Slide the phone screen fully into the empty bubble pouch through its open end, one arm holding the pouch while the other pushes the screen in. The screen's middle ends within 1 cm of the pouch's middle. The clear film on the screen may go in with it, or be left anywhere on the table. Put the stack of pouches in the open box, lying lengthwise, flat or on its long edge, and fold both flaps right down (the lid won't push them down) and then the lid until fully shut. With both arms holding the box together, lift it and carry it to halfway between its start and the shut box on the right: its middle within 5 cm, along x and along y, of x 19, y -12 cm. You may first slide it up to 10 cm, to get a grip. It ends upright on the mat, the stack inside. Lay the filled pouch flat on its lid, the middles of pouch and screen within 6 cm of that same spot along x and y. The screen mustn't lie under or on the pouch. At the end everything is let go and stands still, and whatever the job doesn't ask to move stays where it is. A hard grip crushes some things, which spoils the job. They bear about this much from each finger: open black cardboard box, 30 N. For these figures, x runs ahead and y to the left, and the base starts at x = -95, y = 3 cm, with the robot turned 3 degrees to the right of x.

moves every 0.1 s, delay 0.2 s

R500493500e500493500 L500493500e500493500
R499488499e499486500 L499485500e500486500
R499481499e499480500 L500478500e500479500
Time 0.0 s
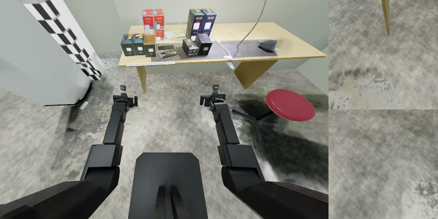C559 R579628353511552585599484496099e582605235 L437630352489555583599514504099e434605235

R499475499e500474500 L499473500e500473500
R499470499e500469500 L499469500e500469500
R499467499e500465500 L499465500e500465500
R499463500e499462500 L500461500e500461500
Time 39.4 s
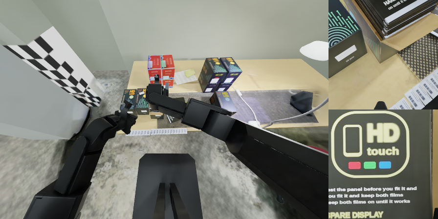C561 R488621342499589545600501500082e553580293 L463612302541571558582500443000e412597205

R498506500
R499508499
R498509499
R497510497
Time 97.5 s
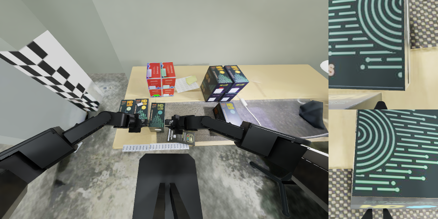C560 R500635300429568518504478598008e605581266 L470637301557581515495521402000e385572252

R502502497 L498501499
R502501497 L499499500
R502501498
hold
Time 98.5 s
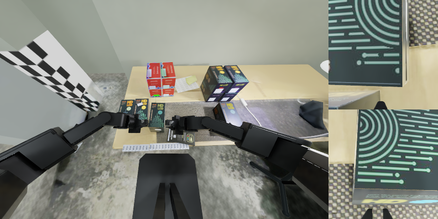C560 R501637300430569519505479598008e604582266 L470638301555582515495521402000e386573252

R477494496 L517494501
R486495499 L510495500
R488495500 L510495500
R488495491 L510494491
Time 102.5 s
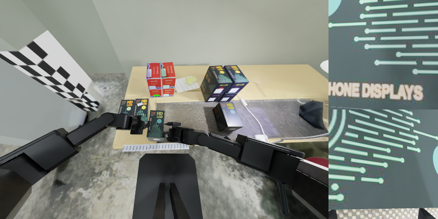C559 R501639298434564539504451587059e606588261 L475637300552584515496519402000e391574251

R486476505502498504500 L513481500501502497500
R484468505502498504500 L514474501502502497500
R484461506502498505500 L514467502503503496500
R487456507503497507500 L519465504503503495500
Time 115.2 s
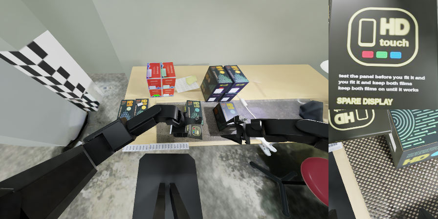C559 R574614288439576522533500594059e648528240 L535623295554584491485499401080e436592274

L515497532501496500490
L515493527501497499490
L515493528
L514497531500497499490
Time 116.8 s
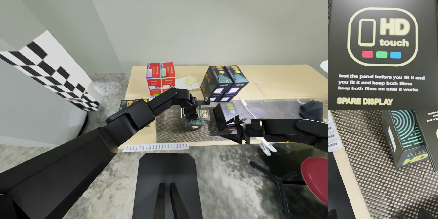C559 R574614288439576522533500594059e648528240 L549628319554584495493499400080e454583289

L502498504e499493506
L499499504
L498499504
L498498503
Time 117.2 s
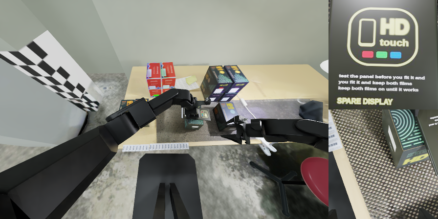C559 R574614288439576522533500594059e648528240 L551628320555583495492500400080e455582290

L497498504
L497498503
L497498503
L499497503
L499497503
L500497502
L500498501
L500498500
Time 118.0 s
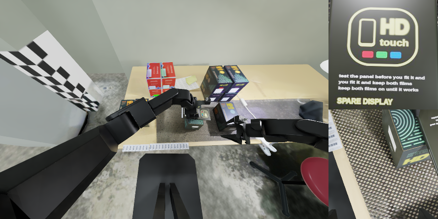C559 R574614288439576522533500594059e648528240 L551628320555583496493500400080e455582290

L500498500
L501498500
L501498500
L500498500
L500498500
hold
L500499501500500500518
L500499501500500500518
L500498500500500500514
hold
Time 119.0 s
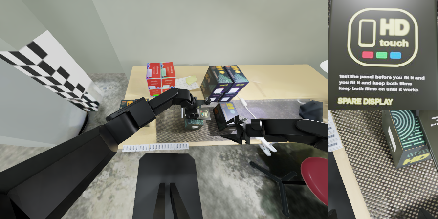C559 R574614288439576522533500594059e648528240 L551628320555583496493500400095e455582290

hold
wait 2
L500490499
L499481499
L488471493
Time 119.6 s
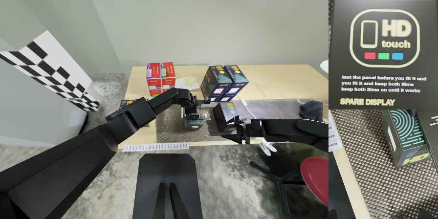C559 R574614288439576522533500594059e648528240 L550627320554584495492499400096e453582290

L474467488
L463469483
L462474474
L463474471
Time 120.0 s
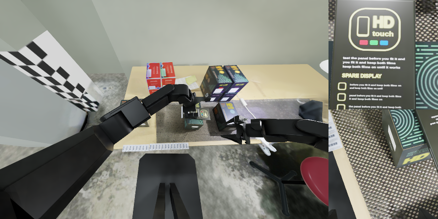C559 R574614288439576522533500594059e648528240 L542616317554584496493500400096e445582288

L463472472
L478482483e472494494
L493493492e488494500
L499500496
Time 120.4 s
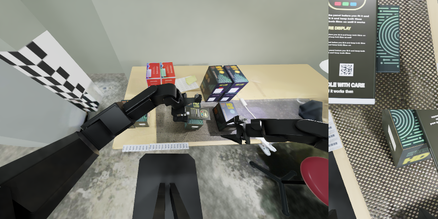C559 R574614288439576522533500594059e648528240 L528606308556583497494500400096e433583284

L500498499
hold
hold
hold
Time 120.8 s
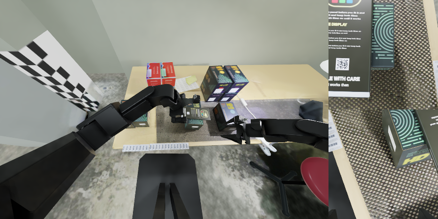C559 R574614288439576522533500594059e648528240 L528607307555583496493500400096e430583283

hold
hold
hold
hold
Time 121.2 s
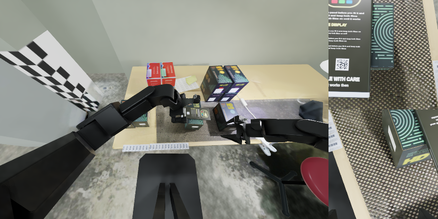C559 R574614288439576522533500594059e648528240 L528607307555583496493500400096e430583283

hold
hold
hold
hold
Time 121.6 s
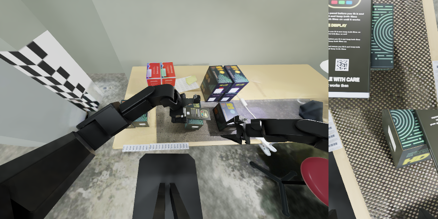C559 R574614288439576522533500594059e648528240 L528607307555583496493500400096e430583283

hold
hold
hold
hold
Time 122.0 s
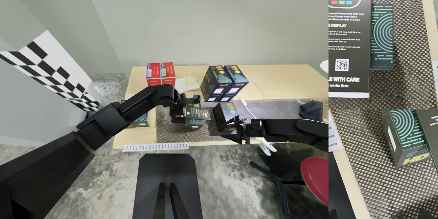C559 R574614288439576522533500594059e648528240 L528607307555583496493500400096e430583283

done
